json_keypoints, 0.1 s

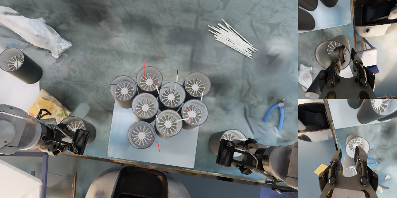R 267 -255 185, 5 35 -94, 99 -11 1, 40. L 217 258 163, -4 -33 -94, -100 10 1, 17. Camera 239 7 928, 21 3 -98, 16 -99 0
{"right": {"points": [261.1, -296.6, 297.1, 237.0, -251.4, 184.5, 296.5, -258.1, 185.0]}, "left": {"points": [222.1, 298.1, 276.1, 198.7, 259.8, 163.2, 235.5, 256.3, 162.8]}}

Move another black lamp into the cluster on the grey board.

{"right": {"points": [260.5, -298.8, 295.4, 235.9, -254.2, 182.8, 295.1, -261.1, 182.9]}, "left": {"points": [223.8, 297.3, 278.1, 209.7, 257.8, 165.2, 229.6, 255.9, 165.2]}}
